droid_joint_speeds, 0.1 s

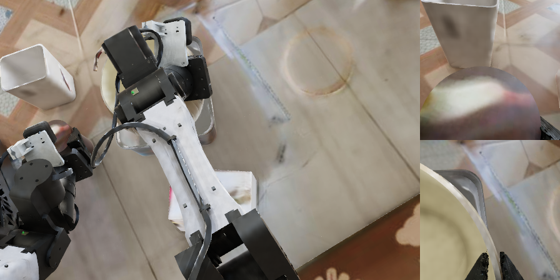R joints 33 125 111 -46 25 19, 491 0 146, 61 -12 -78, 4 -98 18, 11. L joints -5 81 25 29 -25 -13, 374 263 107, 84 34 -43, 38 -93 1, 65. Camera 146 -198 861, 28 21 -93, 6 -98 -20

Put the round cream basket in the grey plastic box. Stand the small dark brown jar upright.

[0.01, -0.02, -0.14, 0.15, 0.03, -0.05, 1.00, 0.01, 0.05, 0.00, 0.04, 0.01, -0.02, 0.74]
